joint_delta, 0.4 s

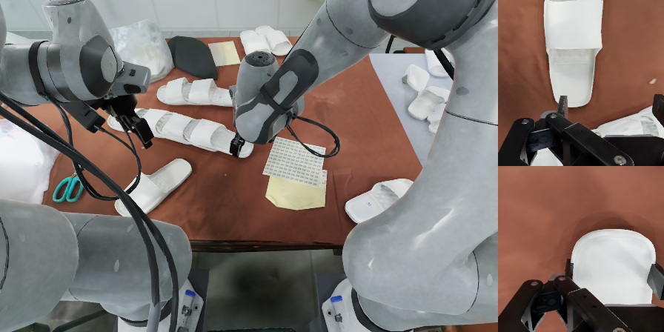R joints -4 31 31 -131 -28 163 -19, 466 76 15, 5 18 -98, -93 36 1, 71. L joints -3 -21 20 -158 10 138 49, 363 333 168, 0 0 -100, 63 77 0, 87. Camera -111 12 710, 58 4 -81, 4 -100 -2

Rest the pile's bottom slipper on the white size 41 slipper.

R497487508498512488513516 L445633478462453667458501
